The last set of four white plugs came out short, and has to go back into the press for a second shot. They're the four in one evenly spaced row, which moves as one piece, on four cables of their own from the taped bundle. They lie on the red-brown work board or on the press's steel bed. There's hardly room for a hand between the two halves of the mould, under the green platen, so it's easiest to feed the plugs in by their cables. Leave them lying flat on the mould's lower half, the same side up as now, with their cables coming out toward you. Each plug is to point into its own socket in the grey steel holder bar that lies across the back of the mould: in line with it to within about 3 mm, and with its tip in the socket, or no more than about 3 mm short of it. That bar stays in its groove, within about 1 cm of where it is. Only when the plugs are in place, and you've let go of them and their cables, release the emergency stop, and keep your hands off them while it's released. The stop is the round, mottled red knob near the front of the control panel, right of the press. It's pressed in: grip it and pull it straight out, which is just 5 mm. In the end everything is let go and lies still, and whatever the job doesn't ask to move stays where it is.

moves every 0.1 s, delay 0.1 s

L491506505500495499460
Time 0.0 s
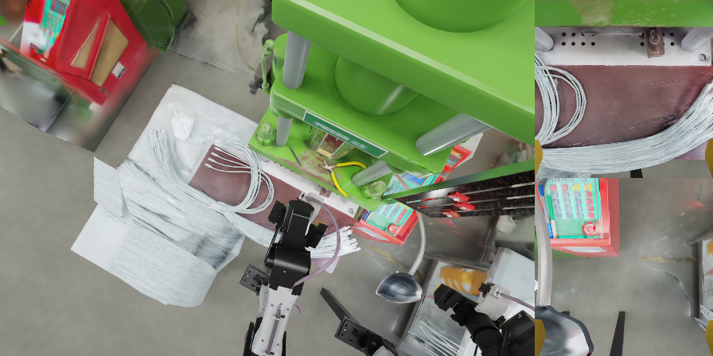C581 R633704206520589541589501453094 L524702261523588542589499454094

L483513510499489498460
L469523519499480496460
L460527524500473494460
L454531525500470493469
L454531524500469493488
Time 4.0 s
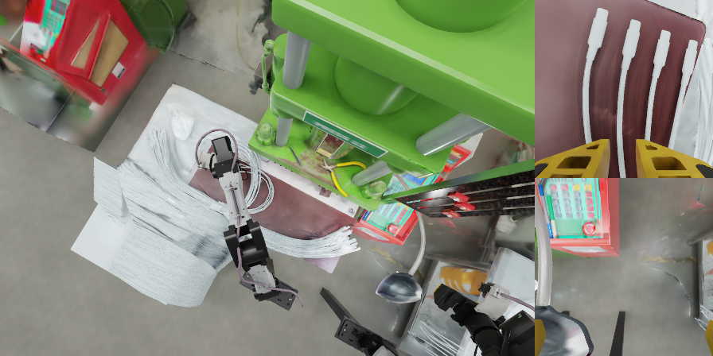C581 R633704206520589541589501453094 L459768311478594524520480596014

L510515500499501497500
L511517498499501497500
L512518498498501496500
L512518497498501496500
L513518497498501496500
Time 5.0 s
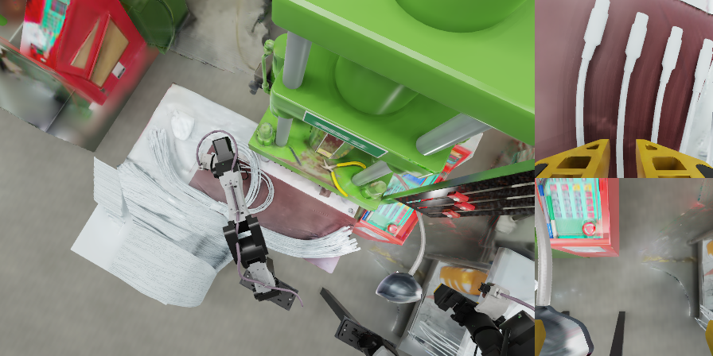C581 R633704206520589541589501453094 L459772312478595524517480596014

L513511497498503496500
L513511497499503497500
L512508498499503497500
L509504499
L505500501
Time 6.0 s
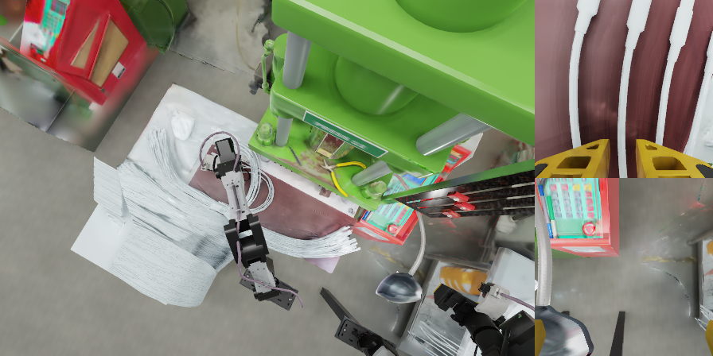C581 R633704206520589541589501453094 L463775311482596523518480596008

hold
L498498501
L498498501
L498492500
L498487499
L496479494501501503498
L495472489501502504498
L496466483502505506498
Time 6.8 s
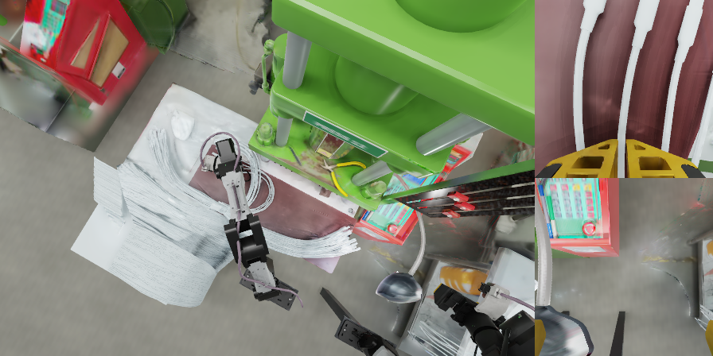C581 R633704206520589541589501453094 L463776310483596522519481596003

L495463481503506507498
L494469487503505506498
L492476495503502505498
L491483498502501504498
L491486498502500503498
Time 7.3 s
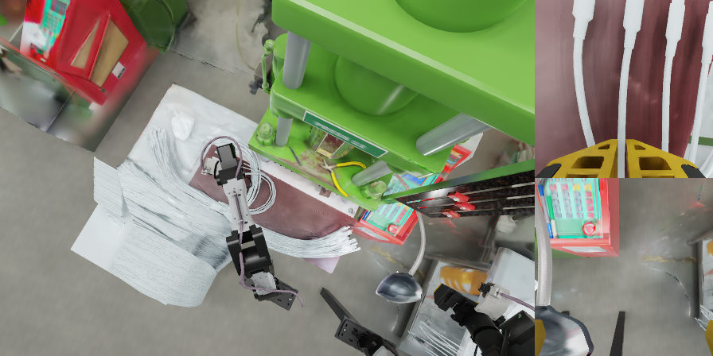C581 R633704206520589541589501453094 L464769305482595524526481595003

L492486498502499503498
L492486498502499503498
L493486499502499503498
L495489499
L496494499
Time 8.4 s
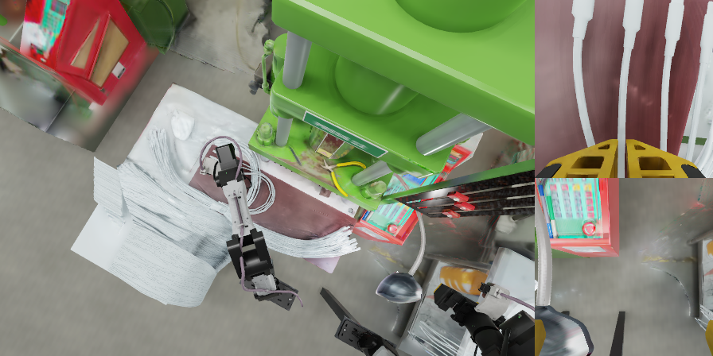C581 R633704206520589541589501453094 L463766305479594525527481594003

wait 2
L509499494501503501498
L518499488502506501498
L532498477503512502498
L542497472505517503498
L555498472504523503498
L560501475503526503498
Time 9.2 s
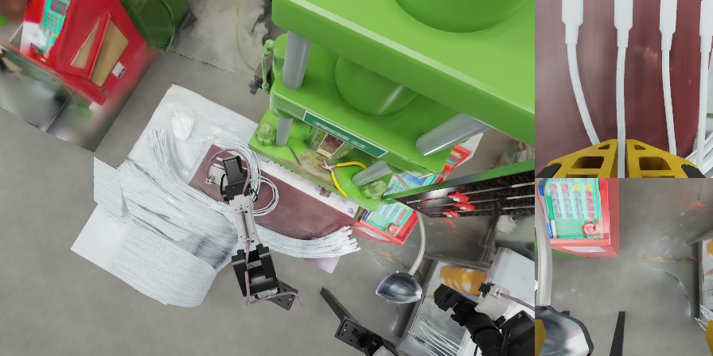C581 R633704206520589541589501453094 L470764295479593531536478591003

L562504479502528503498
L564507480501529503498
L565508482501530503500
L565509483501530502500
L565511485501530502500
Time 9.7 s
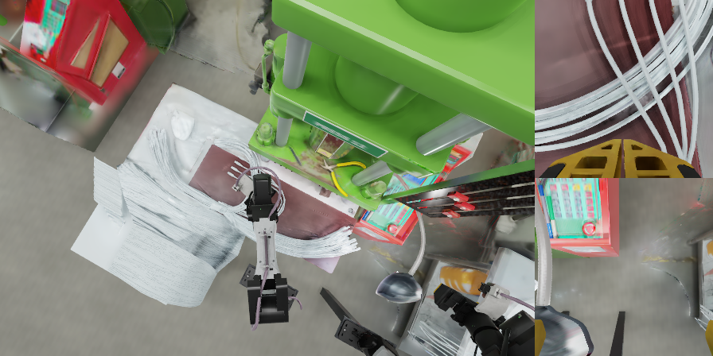C581 R633704206520589541589501453094 L493764286486590542566477572000

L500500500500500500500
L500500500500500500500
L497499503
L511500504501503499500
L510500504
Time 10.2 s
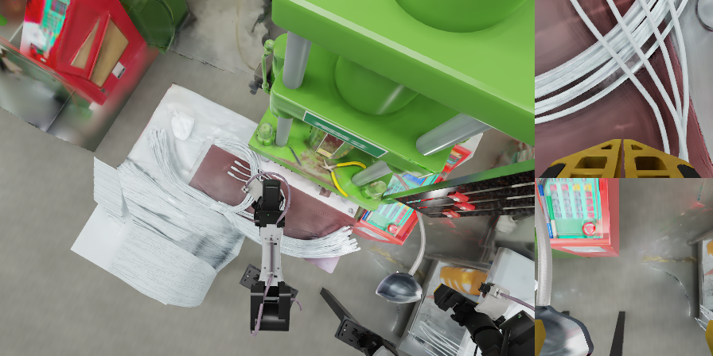C581 R633704206520589541589501453094 L498765283487590543573479565000

L509500504
L509500504
L507500503503500502514
L504501503504497506514
L496503499506490512510
L488506494506485517500
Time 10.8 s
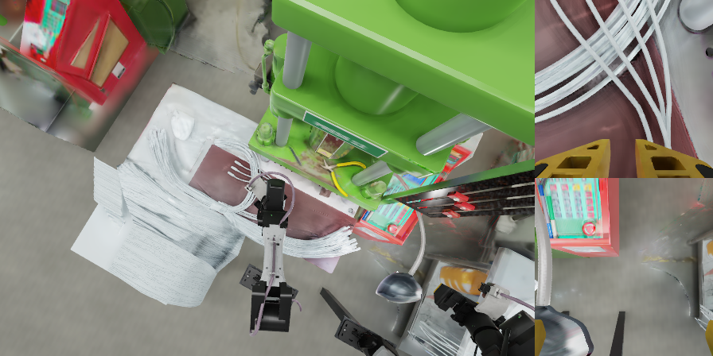C581 R633704206520589541589501453094 L500764285485587547574479564013

L483506492507481520500
L480504492509479522500
L478505493509478523500
L477508491508478524500
L477511491507478525500
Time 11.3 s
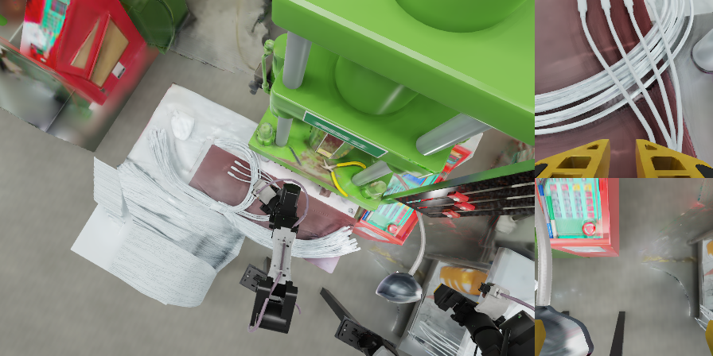C581 R633704206520589541589501453094 L497763285457573552566486574014

L478510492508478526500
L480508496508479527500
L482505501509479527500
L490500516511483526500
L497496527511487524500
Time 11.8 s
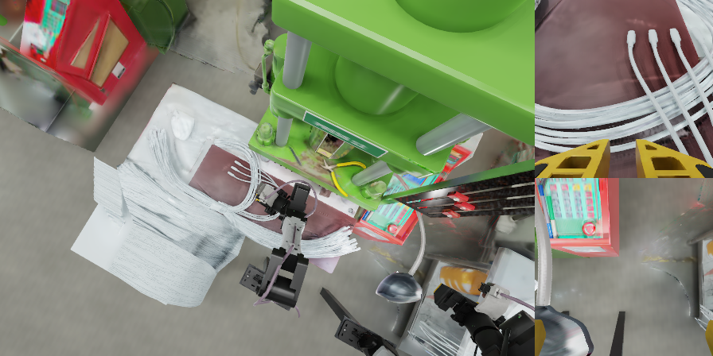C581 R633704206520589541588501453094 L492768285426551543550499587014

L503496529508493518500
L507496528506497513500
L508497523504500508500
L509500520502502506500
L506503511498502505500
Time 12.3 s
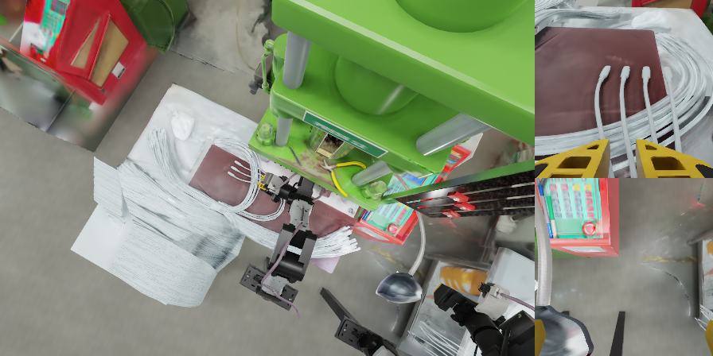C581 R633704206520589541588501453094 L494766296416534543544496589014

L503506505496501505500
L502507502497500504500
L501507501497500503500
L502507501497500503500
L502506501497500503500
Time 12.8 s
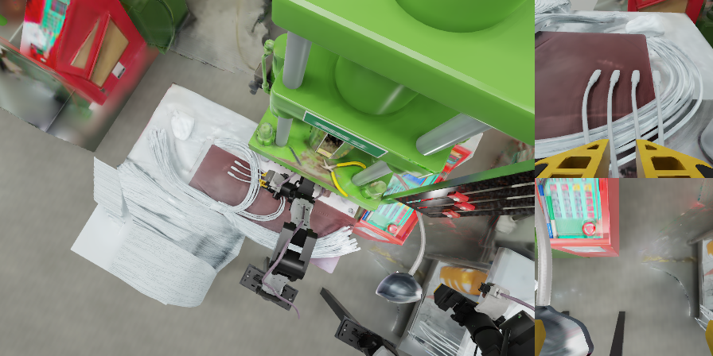C581 R633704206520589541588501453094 L494766298416533544545497589014

L501506500498500502500
L500503500
hold
hold
hold
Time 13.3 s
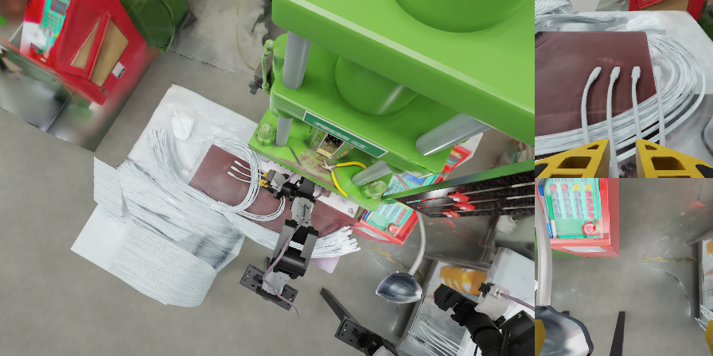C581 R633704206520589541588501453094 L495767298416532543546499589014

L495502500499499500500
L492504499498497499500
L489504499497496498500
L490506500498497496500
L491509500499497493500
L491512500498497491500
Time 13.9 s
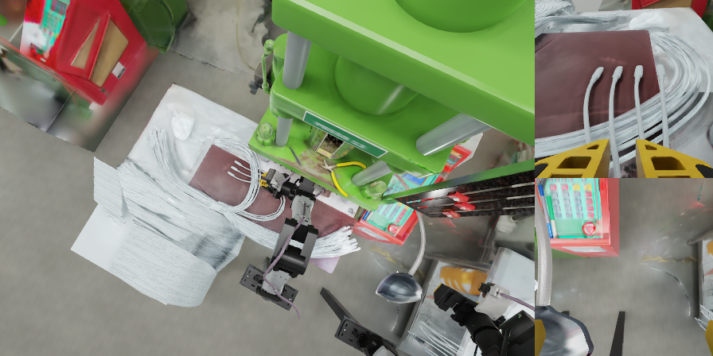C581 R633704206520589541588501453094 L494768298415533541545503589014

L493513500498498491500
L494513501499498491500
L495511500499498492500
L495508500500498494500
L495506499500498495500
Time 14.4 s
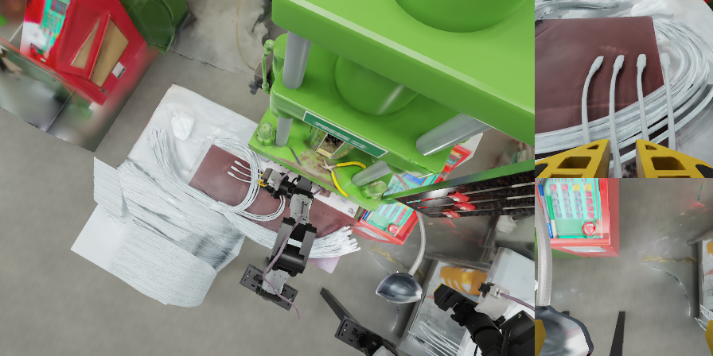C581 R633704206520589541588501453094 L493770298417539540544503590014

L495506499500498496500
L495505499500498496500
L495505499500498496500
L496505499500499497500
L498503499
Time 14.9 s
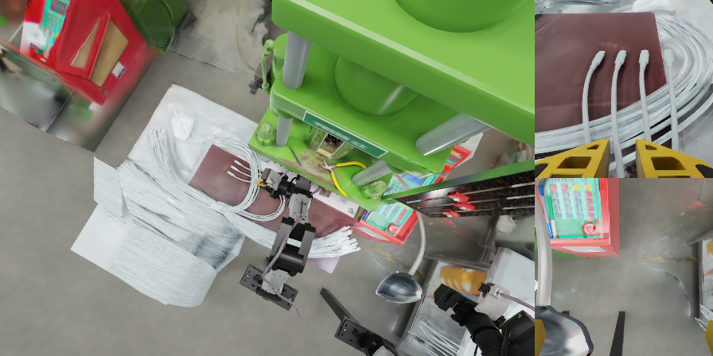C581 R633704206520589541588501453094 L492771298417541539543502590014

L499502499
hold
hold
hold
hold
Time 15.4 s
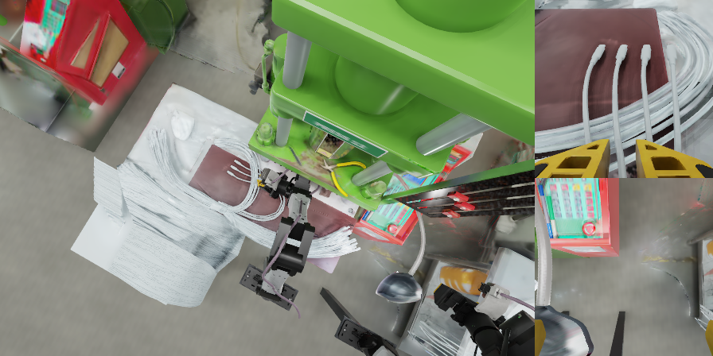C581 R633704206520589541588501453094 L492772298418542538543501590014

L500503499498500497500
L500505499497500493500
L500504499497500494500
L501502500499500495500
L501499501500500496500
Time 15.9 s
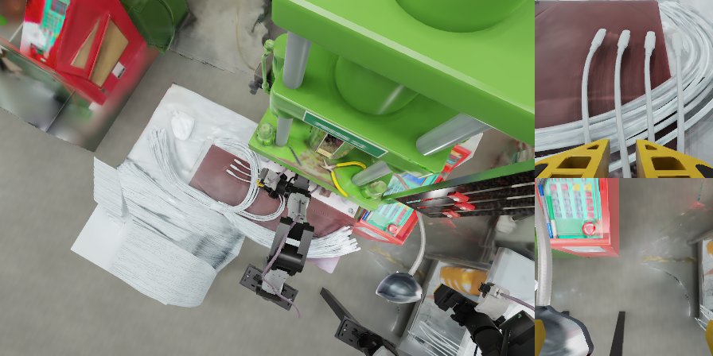C581 R633704206520589541588501453094 L492773298419545538543501590014

L501499501499500497500
L501499501500500497500
L501499501500500497500
hold
hold
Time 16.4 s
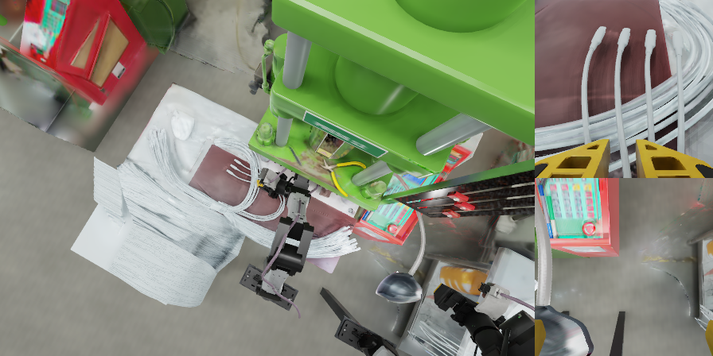C581 R633704206520589541588501453094 L492773298419546537542501591014

hold
hold
L501499501
L501499501
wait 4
L501499500500501500487
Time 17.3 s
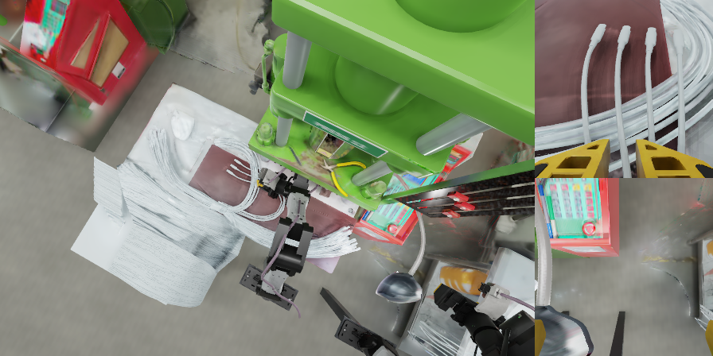C581 R633704206520589541588501453094 L492773298420548537542501591014

L501499500500501500487
hold
hold
hold
hold
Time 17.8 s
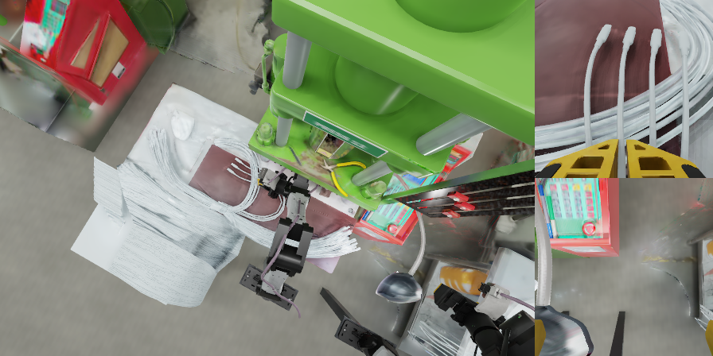C581 R633704206520589541588501453094 L492773298421548537543500590003

L500497497501500503498
L500494495502500506498
L499490488504500510498
L496486481505499514498
L497486480504499514498
L497486484504499512498
L497486488504499510498
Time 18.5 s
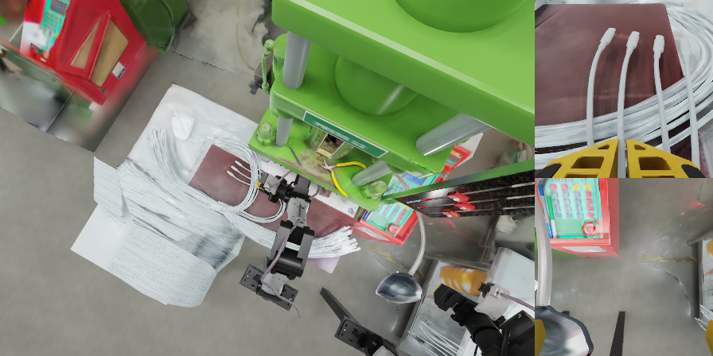C581 R633704206520589541588501453094 L491772294418542538543501590003

L498485489504499510498
L499485489505499509498
L499486490505499509498
L499487493505498508498
L499487496505498507498
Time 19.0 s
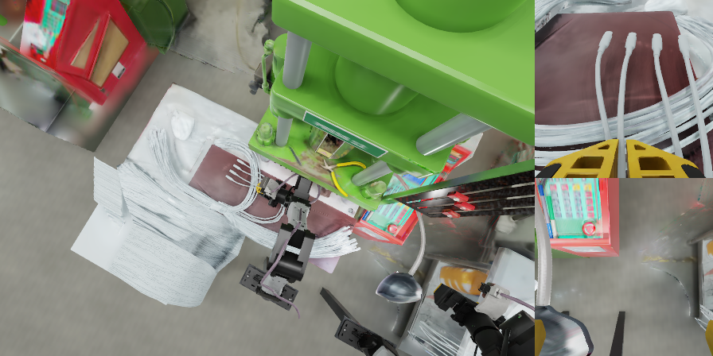C581 R633704206520589541588501453094 L491771290416539539543503590003

L499488497505499507498
L500488498504499506498
L500489497503499507498
L500489498504499506498
L500490498504499505498
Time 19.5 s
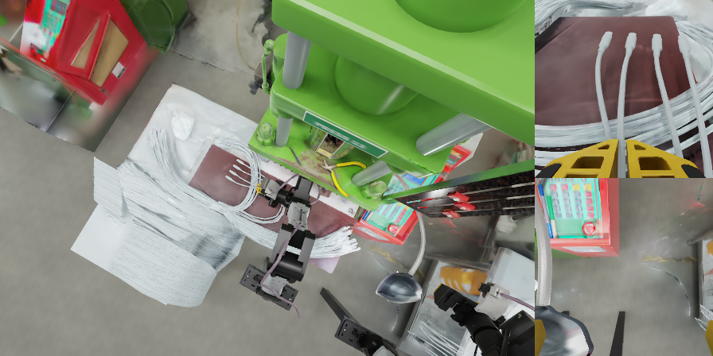C581 R633704206520589541588501453094 L491770290416537539543501590003

L498492498502499504498
L498495498501499503498
L499498498
hold
hold
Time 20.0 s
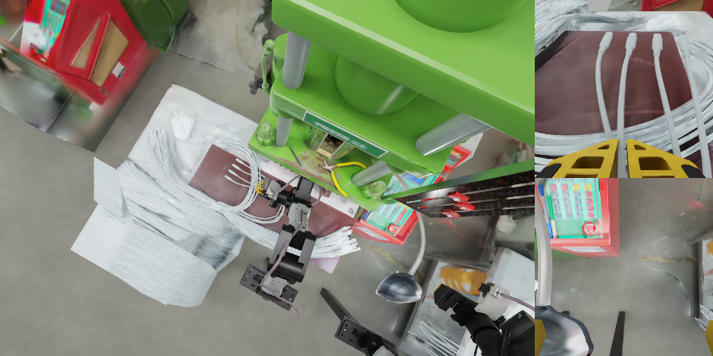C581 R633704206520589541588501453094 L491767290414532539542500591003

hold
hold
L500502500
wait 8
L505500494499504500498
L510498488499508500498
L519494480499514499498
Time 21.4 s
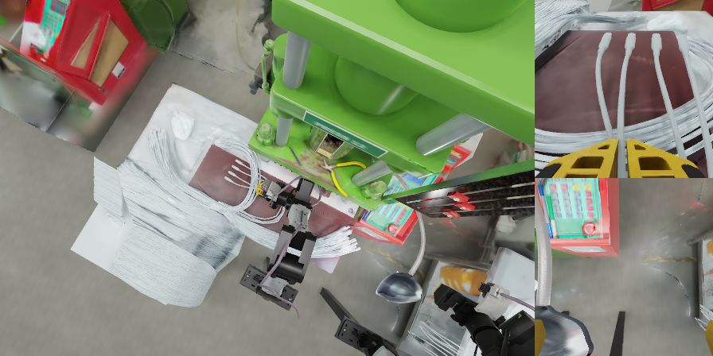C581 R633704206520589541588501453094 L491768288414531541543501590003

L526491477499519499498
L528492478497522500498
L526494481495524501498
L524496486493524502498
L523497488492525504498
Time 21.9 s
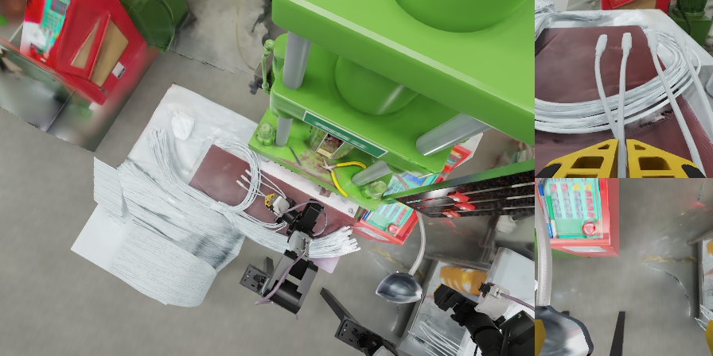C581 R633704206520589541588501453094 L501764279429531563565494576003

L524498491493525504498
L524499492493526505498
L524500494493527504498
L524500495493527504498
L524501497493527504498
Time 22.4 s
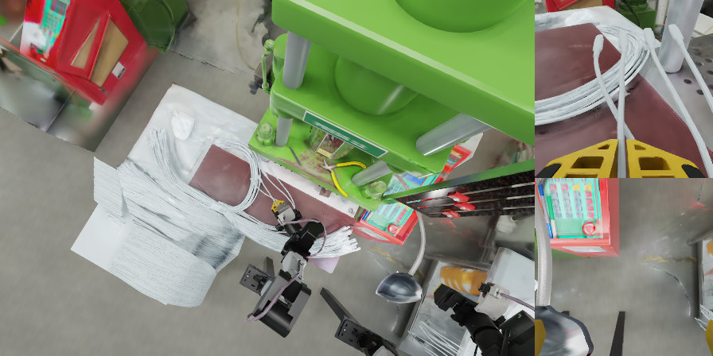C581 R633704206520589541588501453094 L508762274451532581585496553003

L524500499494527504498
L525500501495528504498
L525500502496529503498
L525501504496529503498
L523501505496529503498
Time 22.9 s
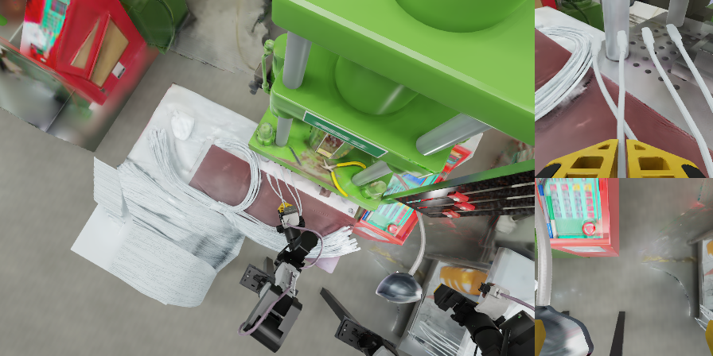C581 R633704206520589541588501453094 L516760273478534591597498524003

L523500507497529502498
L524498507498530502498
L527498509498530501498
L527497510499529501498
L525495510500524500498
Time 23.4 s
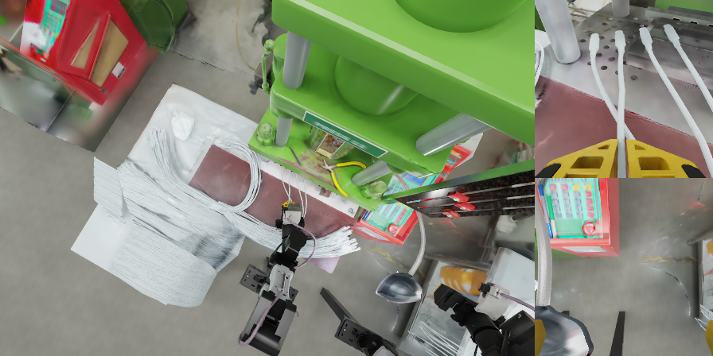C581 R633704206520589541588501453094 L522761275506539592600500494003

L522494512501518500498
L519493514501513499498
L514492516502509499498
L511491517502507499498
L510492517502505499498
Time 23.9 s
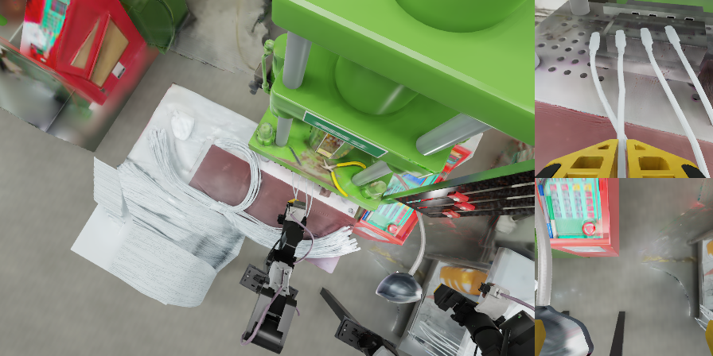C581 R633704206520589541588501453094 L527762277521541589597500477003

L509491517502505499498
L507492515502504499498
L506492513502503499498
L505494510502503499498
L504494510502502499498
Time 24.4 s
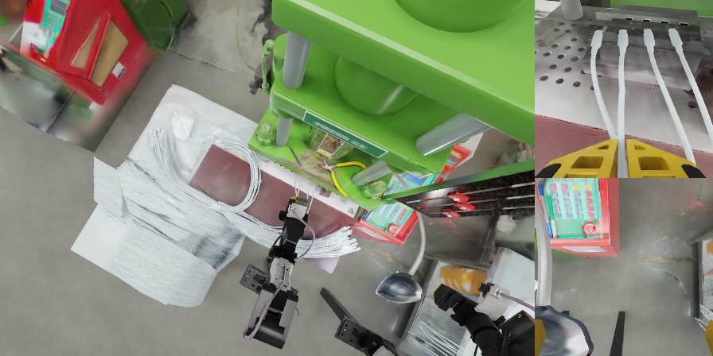C581 R633704206520589541588501453094 L529761279523541588597500475003

L504494509502502499498
L503493510502502499498
L503493508502502499498
L502494505
L502497502
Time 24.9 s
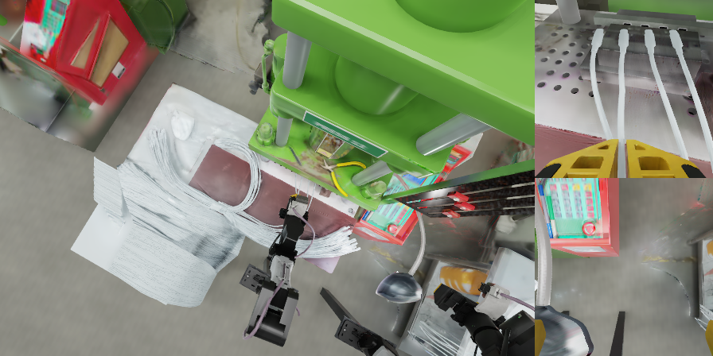C581 R633704206520589541588501453094 L529760281525540588596500473003

hold
hold
hold
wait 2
L502503506500501500498
L504505512499503501498
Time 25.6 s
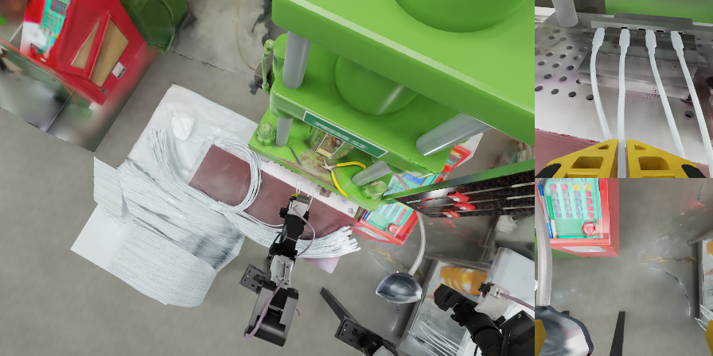C581 R633704206520589541588501453094 L530760282526539588596499472003

L507508517497505501498
L509508517497505501498
L510508515497505501498
L509509512497505501498
L506507507497504501498
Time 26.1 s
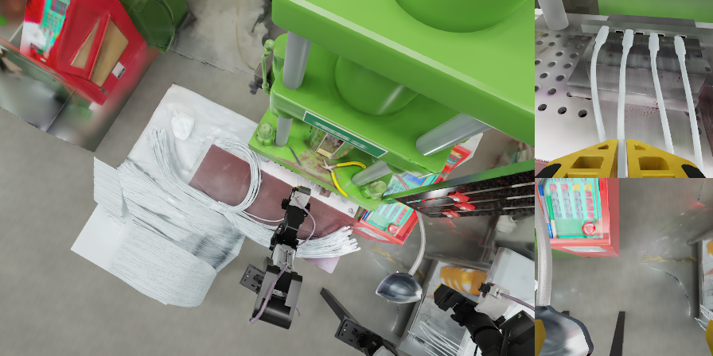C581 R633704206520589541588501453094 L532762289529541586595500469003

L505507505497503501498
L504506504497502501498
L504507506497502501498
L504507506497502501498
L504507506497502501498
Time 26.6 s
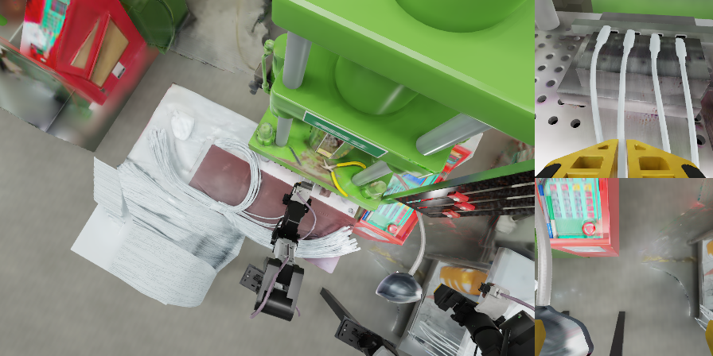C581 R633704206520589541588501453094 L534763293531543585594500466003

L503507503497502501498
L502505501
L502505499
L502504498
L501504498
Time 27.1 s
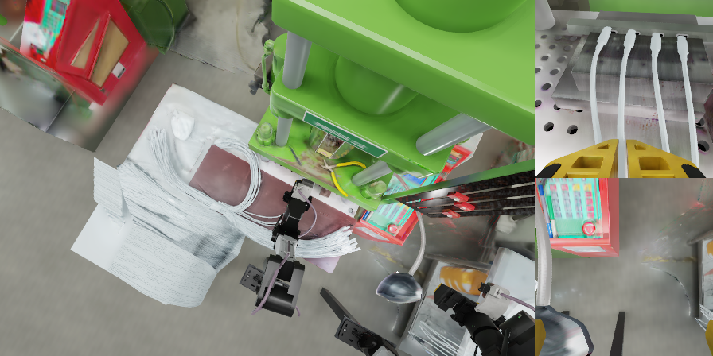C581 R633704206520589541588501453094 L535764294531545584594500465003

L501504498
L501503498
L501503499
L500502499
hold
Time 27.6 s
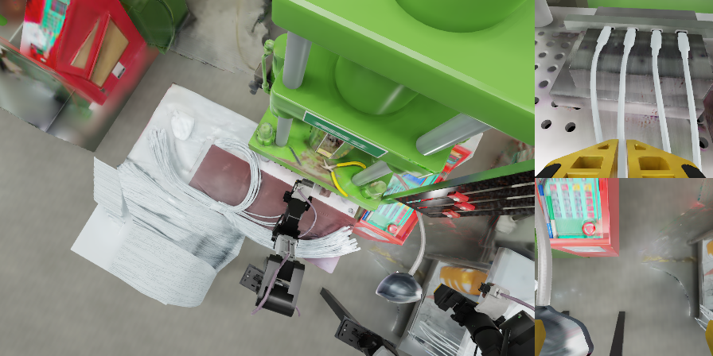C581 R633704206520589541588501453094 L535765294532546583593500464003

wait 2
L502500502
L504500504500499499498
L506500506
L507500507500498499498
L507500507
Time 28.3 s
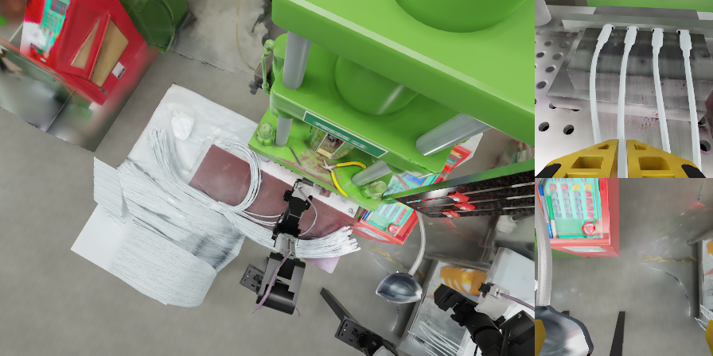C581 R633704206520589541588501453094 L535765295532546583593500464003

L506500504
L504500501
L502500500
L502500500
L503500500
L503500500
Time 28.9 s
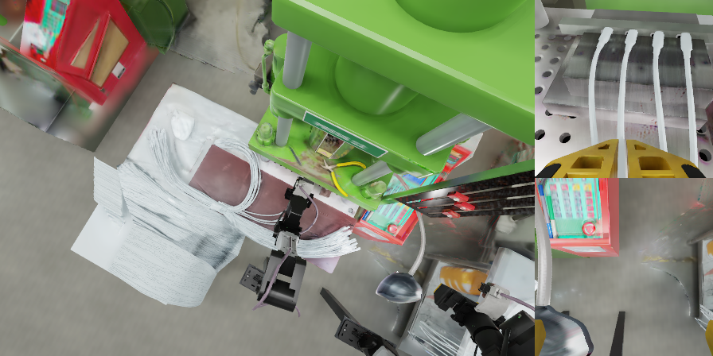C581 R633704206520589541588501453094 L536765297532546583593500464003

hold
hold
hold
hold
hold
